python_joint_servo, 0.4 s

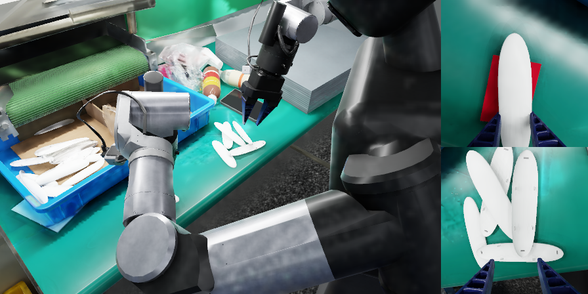R joints -37 -92 28 -133 -89 65 8, 316 -227 77, 26 22 -94, -66 -67 -33, 43. L joints -65 39 -42 -96 61 95 22, 437 82 32, 23 -11 -97, 14 -98 15, 29. Camera 88 496 625, 31 -69 -65, -91 -41 0
right.servo_j([-0.650, -1.605, 0.491, -2.314, -1.549, 1.139, 0.138])
right.gripper.move(0.043)
left.servo_j([-1.137, 0.689, -0.732, -1.669, 1.061, 1.655, 0.379])
left.gripper.move(0.029)

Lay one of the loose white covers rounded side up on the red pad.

right.servo_j([-0.807, -1.465, 0.578, -2.294, -1.471, 1.358, 0.278])
right.gripper.move(0.044)
left.servo_j([-1.293, 0.639, -0.908, -1.558, 1.081, 1.697, 0.320])
left.gripper.move(0.018)
